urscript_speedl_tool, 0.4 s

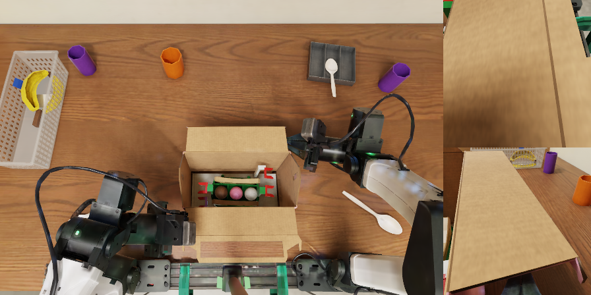R 142 647 239, -94 23 25, 24 -4 97, 0. L -62 648 38, 79 62 1, -1 3 -100, 0. Camera 788, 1 94 33, 100 -1 0

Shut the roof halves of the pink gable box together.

speedl(in_tool([0.035, 0.043, 0.006, 0.25, -0.41, -0.04]), a=5) # right
rq_move(255) # right
speedl(in_tool([0.035, 0.025, -0.029, 0.25, -0.08, -0.22]), a=5) # left
rq_move(255) # left
